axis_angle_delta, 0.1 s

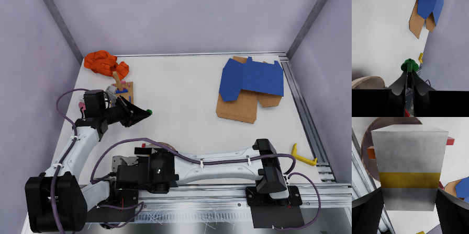R 88 117 164, 53 24 -81, 85 -11 52, 70. L 278 170 175, 56 -69 -46, 23 -41 89, 5. Camera -137 47 855, 50 1 -86, -1 -100 -2

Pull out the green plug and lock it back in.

right position: 1.1 -0.4 1.2; rotation: 0.03 -0.94 -0.34 3.8; gripper: 2.8
left position: 0.0 0.0 0.0; rotation: 0.51 -0.64 0.57 0.1; gripper: 0.0
